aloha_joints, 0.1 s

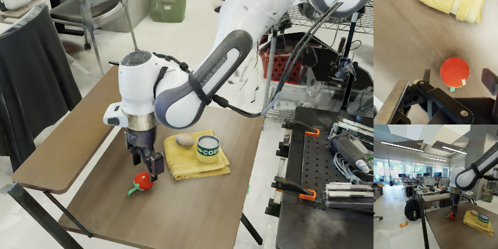R joints 4 60 11 -79 -17 138 -33, 696 167 54, 0 -1 -100, -83 56 -1, 79. Camera 326 907 812, 26 -76 -59, -95 -32 0
[0.078, 1.046, 0.194, -1.387, -0.297, 2.415, -0.577, 0.89]

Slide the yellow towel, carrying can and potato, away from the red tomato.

[0.036, 0.906, 0.206, -1.602, -0.366, 2.439, -0.698, 0.99]
